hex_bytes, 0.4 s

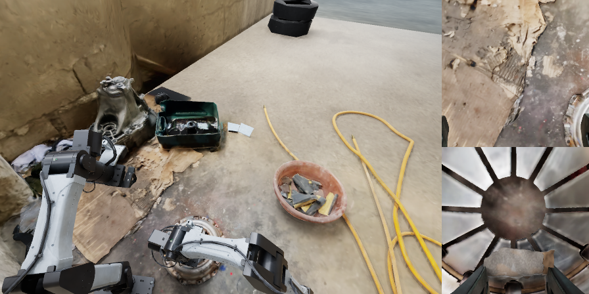R -95 827 205, 5 99 15, 96 0 -27, 44. L -335 578 387, 5 89 45, 99 1 -12, 98. Camera 882, 2 73 68, 100 -3 0

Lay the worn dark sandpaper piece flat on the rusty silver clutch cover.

7FA8037FE800800800987800800800800800800000
